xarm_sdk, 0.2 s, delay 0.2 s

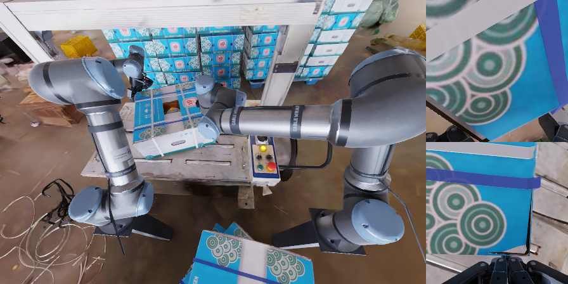R 425 64 137, 13 -5 -99, 40 -91 9, 0. L 687 602 138, -14 40 -91, -97 11 20, 88. Camera -115 3 757, 59 7 -80, 7 -100 -4
right.set_servo_cartesian([424.6, 64.3, 136.7, 174.6, -5.6, 24.0])
right.set_gripper_position(0)
left.set_servo_cartesian([686.9, 602.0, 138.2, 167.6, 21.9, -100.9])
left.set_gripper_position(850)

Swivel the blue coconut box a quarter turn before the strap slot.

right.set_servo_cartesian([426.8, 62.4, 137.4, 174.7, -5.2, 24.5])
left.set_servo_cartesian([677.7, 605.7, 139.8, 167.4, 21.8, -100.9])
left.set_gripper_position(849)
